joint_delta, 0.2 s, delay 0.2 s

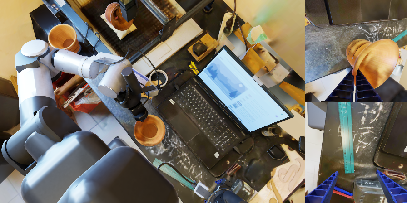R joints -44 -106 66 -142 -74 54 -134, 186 -316 99, -2 10 -99, 98 19 0, 84. L joints -31 63 -33 -135 83 77 35, 207 92 129, -8 -48 -87, -15 -86 49, 6. Camera 185 14 981, 12 12 -99, 68 -73 0

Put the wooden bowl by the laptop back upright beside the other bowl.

R500500500500500500500501 L503502507497505503501494
